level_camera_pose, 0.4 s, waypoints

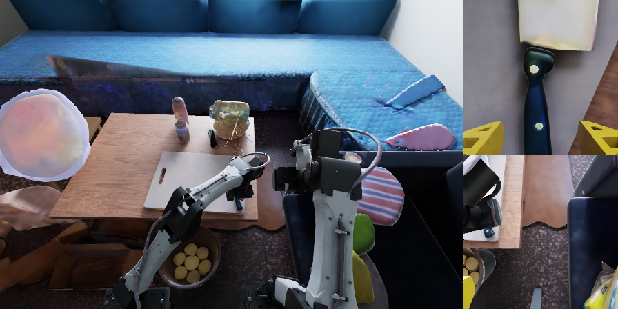R 204 522 322, 1 88 48, 100 -1 1, 94. L 44 804 415, -5 99 13, 98 2 20, 49. Camera 830, 2 78 63, 100 -2 0
R551630330501588548600499501094 L511701354495599513598502520049

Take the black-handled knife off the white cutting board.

L509705357496599514598501519048
